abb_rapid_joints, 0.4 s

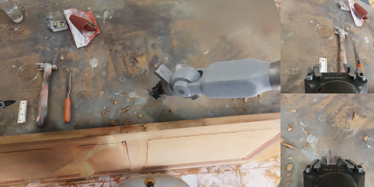R joints 23 63 -98 96 106 -24 19, 495 -29 11, 30 31 -90, 73 -69 1, 22. L joints 39 2 28 -75 -96 36 32, 460 542 107, 50 -37 -78, -1 -91 42, 63. Camera 106 58 973, 37 -4 -93, -10 -100 0
T_ROB_R: MoveAbsJ [23.3,62.7,-98.4,95.9,106.1,-23.7,18.9], vmax, fine, tool0;
T_ROB_R: g_MoveTo 22.4;
T_ROB_L: MoveAbsJ [38.8,2.4,28.0,-75.0,-95.8,36.2,32.5], vmax, fine, tool0;
T_ROB_L: g_MoveTo 63.2;

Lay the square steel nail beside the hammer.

T_ROB_R: MoveAbsJ [23.8,63.5,-99.9,95.3,107.0,-23.1,18.1], vmax, fine, tool0;
T_ROB_R: g_MoveTo 0.0;
T_ROB_L: MoveAbsJ [38.8,2.5,28.0,-75.2,-96.0,36.2,32.4], vmax, fine, tool0;
T_ROB_L: g_MoveTo 64.2;
